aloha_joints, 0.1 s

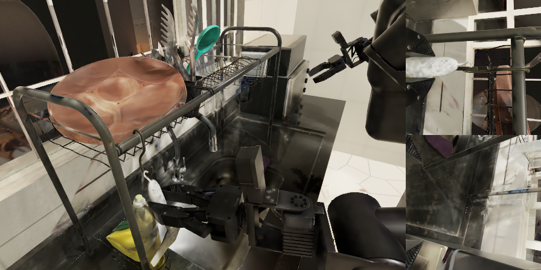R joints 34 -7 -59 -138 -5 41 75, 266 -439 291, 75 33 -57, 38 -93 -3, 103. L joints 51 21 41 -122 43 -2 -7, 341 542 325, 97 20 -13, 20 -98 -2, 32. Camera 80 769 666, 48 -72 -51, -84 -54 -4
[0.885, 0.370, 0.713, -2.136, 0.744, -0.040, -0.123, 0.31, 0.590, -0.127, -1.032, -2.406, -0.095, 0.716, 1.303, 1.00]

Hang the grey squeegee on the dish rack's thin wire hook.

[0.880, 0.369, 0.693, -2.123, 0.734, -0.053, -0.137, 0.00, 0.590, -0.127, -1.032, -2.406, -0.095, 0.716, 1.303, 1.00]
